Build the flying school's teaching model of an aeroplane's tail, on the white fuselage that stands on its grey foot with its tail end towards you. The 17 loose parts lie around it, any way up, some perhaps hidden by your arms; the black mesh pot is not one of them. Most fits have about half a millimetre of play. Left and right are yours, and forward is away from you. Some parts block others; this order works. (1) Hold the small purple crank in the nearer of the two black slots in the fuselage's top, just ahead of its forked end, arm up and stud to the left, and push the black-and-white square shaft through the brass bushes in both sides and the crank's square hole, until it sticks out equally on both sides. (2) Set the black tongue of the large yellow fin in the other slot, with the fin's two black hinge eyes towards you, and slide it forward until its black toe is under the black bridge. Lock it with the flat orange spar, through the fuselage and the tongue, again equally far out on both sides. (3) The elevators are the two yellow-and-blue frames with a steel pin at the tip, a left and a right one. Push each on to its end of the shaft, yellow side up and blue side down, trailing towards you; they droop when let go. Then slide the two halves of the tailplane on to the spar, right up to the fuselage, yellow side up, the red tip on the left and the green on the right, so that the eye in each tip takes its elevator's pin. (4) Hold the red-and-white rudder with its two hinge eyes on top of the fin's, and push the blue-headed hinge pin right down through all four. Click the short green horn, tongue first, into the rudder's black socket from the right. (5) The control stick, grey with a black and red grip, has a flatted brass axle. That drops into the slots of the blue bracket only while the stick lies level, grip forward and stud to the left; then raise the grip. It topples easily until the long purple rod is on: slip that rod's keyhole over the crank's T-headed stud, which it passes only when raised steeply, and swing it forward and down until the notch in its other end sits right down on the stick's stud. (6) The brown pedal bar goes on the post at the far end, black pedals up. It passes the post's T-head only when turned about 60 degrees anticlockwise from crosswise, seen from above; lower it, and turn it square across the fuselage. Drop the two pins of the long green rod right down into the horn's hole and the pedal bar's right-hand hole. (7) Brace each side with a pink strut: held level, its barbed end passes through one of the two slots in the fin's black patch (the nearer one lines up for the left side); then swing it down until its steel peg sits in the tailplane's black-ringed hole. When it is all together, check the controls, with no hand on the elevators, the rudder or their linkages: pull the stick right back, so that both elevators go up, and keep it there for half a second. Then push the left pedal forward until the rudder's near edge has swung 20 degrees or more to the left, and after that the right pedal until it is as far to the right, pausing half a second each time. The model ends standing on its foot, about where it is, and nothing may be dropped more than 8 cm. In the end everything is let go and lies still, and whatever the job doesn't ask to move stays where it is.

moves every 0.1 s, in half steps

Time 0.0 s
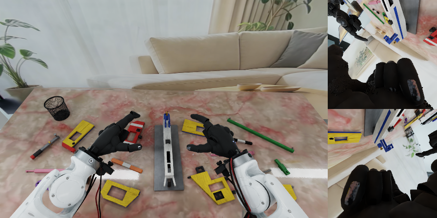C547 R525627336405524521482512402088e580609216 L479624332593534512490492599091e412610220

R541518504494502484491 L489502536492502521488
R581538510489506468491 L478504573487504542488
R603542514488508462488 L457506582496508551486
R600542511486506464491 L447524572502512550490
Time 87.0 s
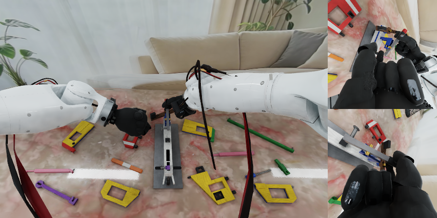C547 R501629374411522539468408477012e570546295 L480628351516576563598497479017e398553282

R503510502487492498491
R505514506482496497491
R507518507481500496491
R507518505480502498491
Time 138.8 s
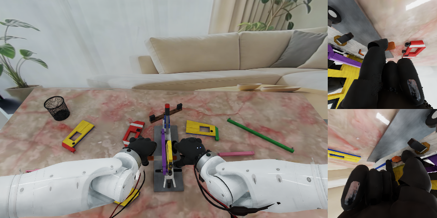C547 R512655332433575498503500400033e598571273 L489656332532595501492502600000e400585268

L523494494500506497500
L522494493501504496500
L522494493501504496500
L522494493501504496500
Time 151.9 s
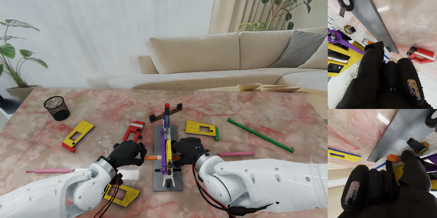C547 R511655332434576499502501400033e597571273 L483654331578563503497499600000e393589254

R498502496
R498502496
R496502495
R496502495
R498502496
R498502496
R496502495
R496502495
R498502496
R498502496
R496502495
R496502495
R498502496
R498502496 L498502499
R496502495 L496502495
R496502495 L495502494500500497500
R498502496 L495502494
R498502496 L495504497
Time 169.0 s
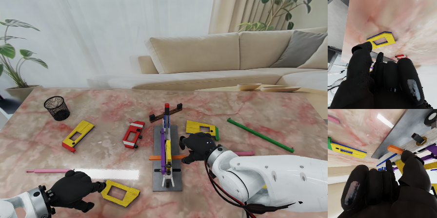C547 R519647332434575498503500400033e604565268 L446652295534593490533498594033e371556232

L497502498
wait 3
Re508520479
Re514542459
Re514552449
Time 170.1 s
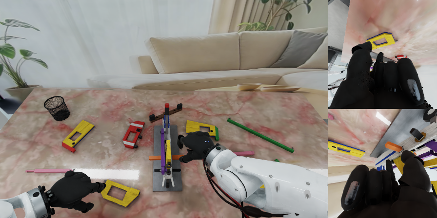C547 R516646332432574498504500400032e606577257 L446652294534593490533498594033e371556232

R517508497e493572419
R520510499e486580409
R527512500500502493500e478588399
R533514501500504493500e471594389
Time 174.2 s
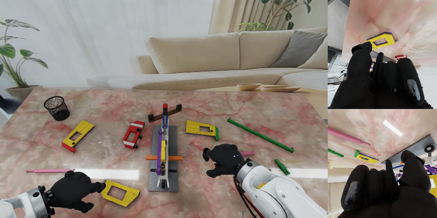C547 R541648321442581499502501400032e596598212 L446652294534593490533498594033e371556232

R555502470501500491500
R565506463500500490500
R543504474
R542504476499500494500
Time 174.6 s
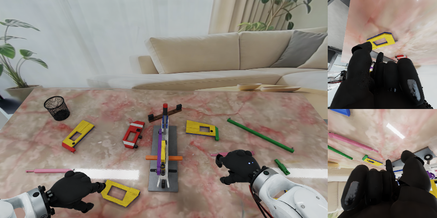C547 R551649315446584500502501400032e601591206 L446652294534593490533498594033e371556232

R552504471500500493500
R564506464501502491500
R543504474
R544506472499500494500
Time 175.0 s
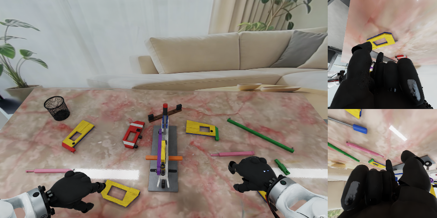C547 R561650310450587501501502400032e604584201 L446652294534593490533498594033e371556232

R555504470500500493500
R567506464499500492500
R547506475497500493500
R547508475499502492500
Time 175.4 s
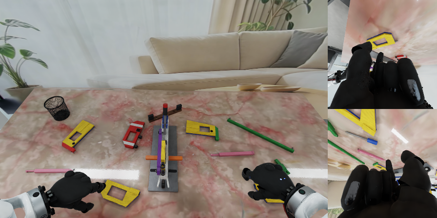C547 R572650304455589501500502400032e606578196 L446652294534593490533498594033e371556232

R556506469500500493500
R568508462499502492500
R549508476499502492500
R544506475499502494500
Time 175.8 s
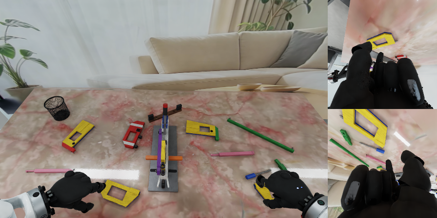C547 R582651299459591502500502400032e606573192 L446652294534593490533498594033e371556232

R555504470500500493500
R567508464499502492500
R547506475
R539506479499502494505
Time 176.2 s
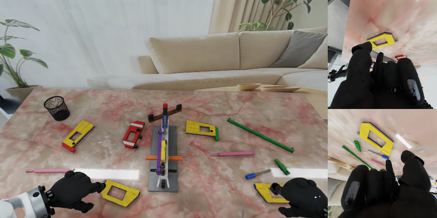C547 R592652293463593502499502400033e605570189 L446652294534593490533498594033e371556232

R535504481502500494505
R534506480
R529504484500502497500
R524504487
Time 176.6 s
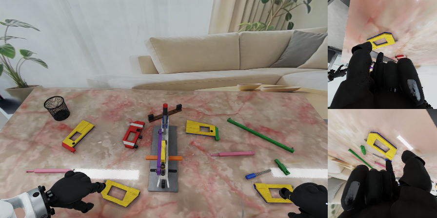C547 R598652290466594503499503400034e605568187 L446652294534593490533498594033e371556232

R519502491500500497500
R516502492
R516502492
R516504492
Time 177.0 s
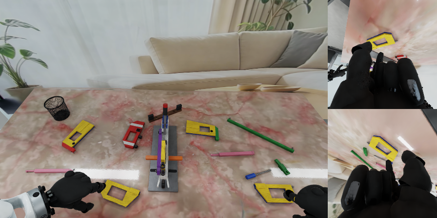C547 R601652289467594503499503400034e605568186 L446652294534593490533498594033e371556232

R516504492500500497500
R509502494
R505500496
hold
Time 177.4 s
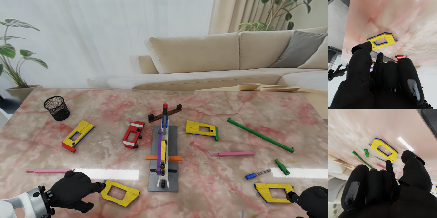C547 R603653288468595503499503400034e605568187 L446652294534593490533498594033e372557233

hold
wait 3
R506512523 L517514522
R511522547 L531528543
R507514539 L525518537
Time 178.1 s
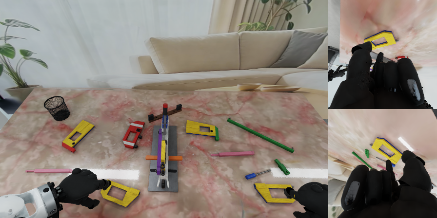C547 R604655293468595503500503400034e607570191 L449655298534593489533499594033e373561236

R508514540500502500495 L524520539503500500493
R510524551500502500495 L531530549502500501493
R507514542 L527518538
R509514543 L523520536
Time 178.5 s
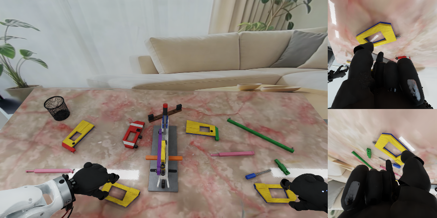C547 R606659300468595503499503400032e609574198 L454660305534593490533498594029e376568242

R512524552 L526532543
R511528557500500500495 L527536534
R506530551500500500495 L516534519
R503530531 L511536505
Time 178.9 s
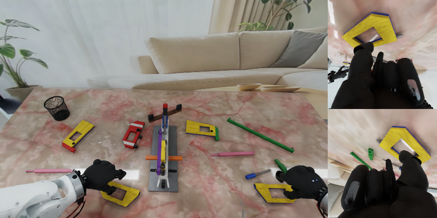C547 R608664310469595503499502400027e609580207 L458667311534594490533498594029e380575246

R497530518 L508538499
R494534505 L505526496498500499490
R492532504 L502514497500500500490
R496520502500500500492 L501506498500500500491
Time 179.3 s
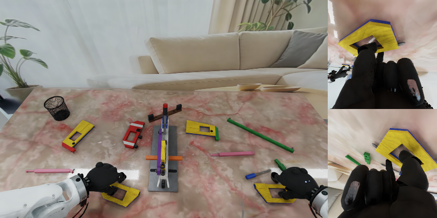C547 R607671311469595503499502400025e607584210 L458671311534593490533498594017e382578247

R498510503500500500492 L503504500500500500495
R499508502500500500491 L503502500500500500487
R500508500500500500494 L504502498500500500489
R501506498498500499486 L503478500500500500492
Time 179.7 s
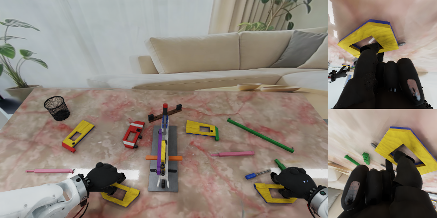C547 R607671311468595503499503400012e607585210 L458671310534594490533498595012e381577247

R501504498498500499488 L503458500500500500492
R501504498498500499492 L502450504501500498492
R501504498498500499492 L503468507
R501492498498500499492 L502486504
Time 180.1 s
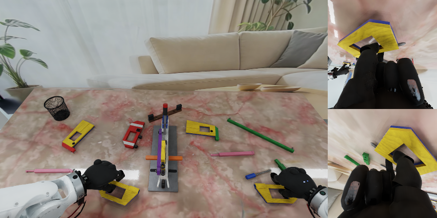C547 R607671311468595503499502400011e607585210 L459665310534593490533498595012e379574246

R501482498 L500494503
R500476500 L500496503
R499478502 L502496504
R499482502 L502496504
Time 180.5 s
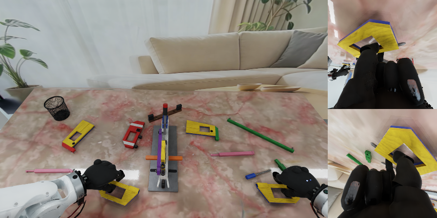C547 R607668311469595502499502400011e608583209 L459664310534593490533498595012e379574246

R498484503 L500496503
R498482503
R499482502
R500488503
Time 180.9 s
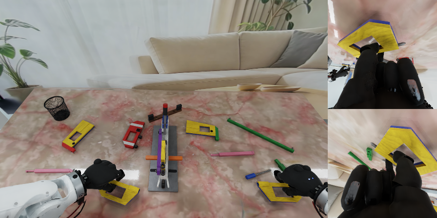C547 R607665311469595502499502400011e609581208 L459664310534593490533498594012e379574246

R500494503
R499496502
R499498502
hold
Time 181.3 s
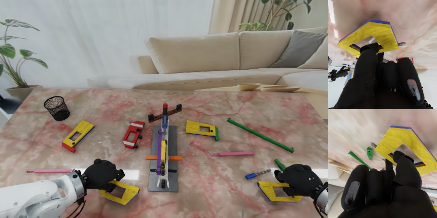C547 R607665311469595502499502400011e609581208 L459664310534593490533498595012e379574246

R498498503
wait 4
R457490506507500500492 L508482510513486499492
R415482513514498500492 L514464522527472497492
R387480511516496502492 L524460514531470495492
R390480511516496502492 L525462513531470495492
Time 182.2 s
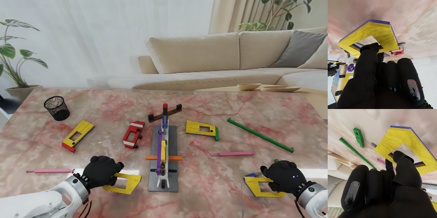C547 R591661314470595512500512401011e606584205 L460657316535592516513478597012e380576244

R387478511515496503492 L531470512526474494492
R389480512513496502492 L531478512523476494492
R386478515516496502492 L533502506515486496492
R388476514518496503492 L536526498504496498492
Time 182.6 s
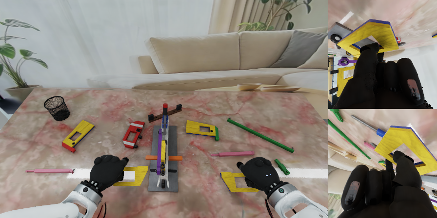C547 R570657317470593521502523403011e600590203 L466654319534588534499464593012e384583245

R388476514515496503492 L518524495
R389478515516496502492 L506512495
R394480516516496502492 L501506496
R399488512512498504492 L502504497
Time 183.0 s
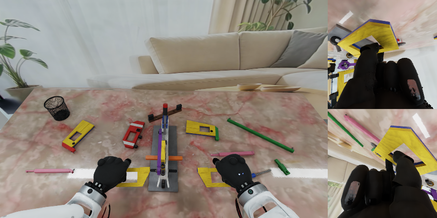C547 R549653320469590531504534406011e593597204 L467655319534588534498464593012e386585245

R425508509508498503492 L503504495
R447526502 L503504495
R478524499 L502504497
R491508499
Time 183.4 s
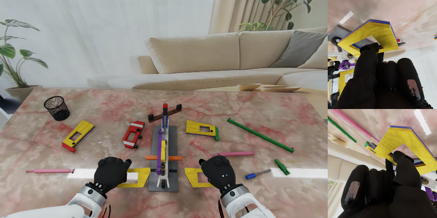C547 R540656320468589532504536407011e588602205 L467656318534588534499465593012e386585245

hold
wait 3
R492502497500502500492 L497500505500506500492
R485502494500504500492 L491500509500512500492
R486502495 L489500509502508501492
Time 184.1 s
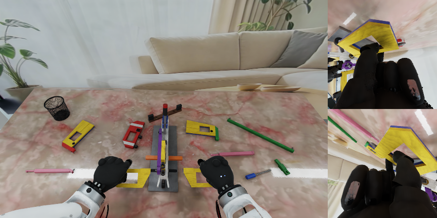C547 R538656320468589533503536407011e587602205 L467656319536588532503465594012e385584245

R486498495500502500492 L493500507
R487498494500504500492
R483500493 L500496503
R486502492500502500492 L500496503
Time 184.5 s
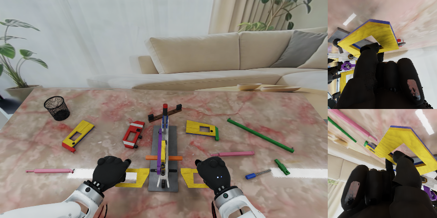C547 R536656319469589534501536407011e585603204 L467656319536588532504465593012e385584245

R485500494500504500492 L500496503
R485500494
R489500495
R497500498
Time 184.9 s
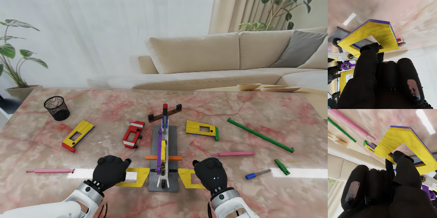C547 R534656319470589535500536407011e584604204 L467656319536588532504464593012e385584246

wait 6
R498502496
R497502498 L503500500
R497500498 L507500500
R498500499 L510500500
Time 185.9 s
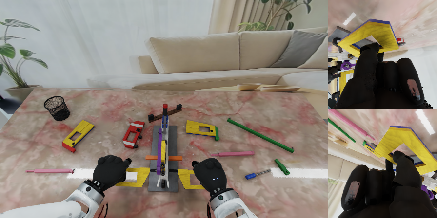C547 R533656318470589534500536407011e583604204 L467656319536588532504464593012e385584246

R496500499 L513500499
R491500499 L513500499
R490500500 L514500498
R487498501 L514500498
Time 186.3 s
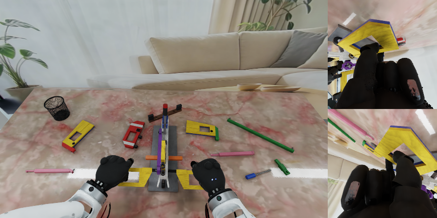C547 R532656318470589535499536407011e583604204 L469656319536588532504464593012e386585246

R484498501 L510500497
R484498501 L506500499
R490500500
R496500499
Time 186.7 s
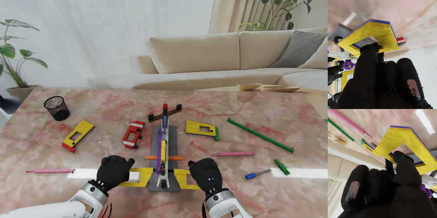C547 R530656318470589535499536407011e582605204 L470656319536588532504464593012e386585247

hold
hold
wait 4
L506500499
R499502502 L511500498
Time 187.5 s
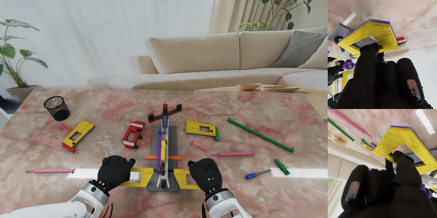C547 R530656318470589535499536407011e582605204 L471656319536588532504464593012e387586247

R499502502 L513500499
R497502500 L513500499
R496500502 L513500499
R494500501 L511500498
